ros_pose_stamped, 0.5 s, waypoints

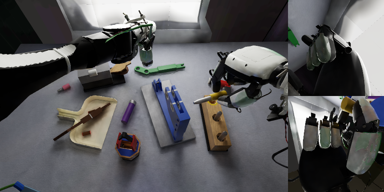R 414 -147 135, -9 79 -60, -97 -21 -13, 14, tips 47 91 67, 47 52 70, 23 73 8, 36 71 -7, 49 71 -22. L 612 25 84, -2 -50 -87, 99 -11 4, 33, tips 27 -103 76, 27 -42 79, 18 -73 13, 35 -70 1, 50 -70 -13. Camera 166 30 500, 57 2 -82, -2 -100 -4
right_pose: {position: {x: 0.4136, y: -0.1472, z: 0.1352}, orientation: {x: -0.714, y: 0.539, z: 0.306, w: 0.325}}
right_gripper: {position: 0.0139}
right_thumb: {thumb_x: 0.0474, thumb_y: 0.0909, thumb_z: 0.0671}
right_index: {index_x: 0.0472, index_y: 0.0516, index_z: 0.0702}
right_middle: {middle_x: 0.0232, middle_y: 0.0727, middle_z: 0.0084}
right_ring: {ring_x: 0.0363, ring_y: 0.0714, ring_z: -0.0073}
right_little: {little_x: 0.0490, little_y: 0.0712, little_z: -0.0217}
left_pose: {position: {x: 0.6124, y: 0.0245, z: 0.0836}, orientation: {x: 0.722, y: 0.642, z: -0.177, w: 0.186}}
left_gripper: {position: 0.0329}
left_thumb: {thumb_x: 0.0273, thumb_y: -0.1026, thumb_z: 0.0762}
left_index: {index_x: 0.0275, index_y: -0.0421, index_z: 0.0793}
left_middle: {middle_x: 0.0178, middle_y: -0.0732, middle_z: 0.0126}
left_ring: {ring_x: 0.0347, ring_y: -0.0701, ring_z: 0.0012}
left_little: {little_x: 0.0504, little_y: -0.0704, little_z: -0.0132}

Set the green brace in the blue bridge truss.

right_pose: {position: {x: 0.4137, y: -0.1474, z: 0.1350}, orientation: {x: -0.714, y: 0.539, z: 0.306, w: 0.325}}
right_gripper: {position: 0.0000}
right_thumb: {thumb_x: 0.0475, thumb_y: 0.0917, thumb_z: 0.0673}
right_index: {index_x: 0.0472, index_y: 0.0513, index_z: 0.0704}
left_pose: {position: {x: 0.6277, y: -0.0185, z: 0.0437}, orientation: {x: 0.609, y: 0.736, z: -0.197, w: 0.220}}
left_gripper: {position: 0.0385}
left_thumb: {thumb_x: 0.0274, thumb_y: -0.1019, thumb_z: 0.0761}
left_index: {index_x: 0.0275, index_y: -0.0428, index_z: 0.0790}
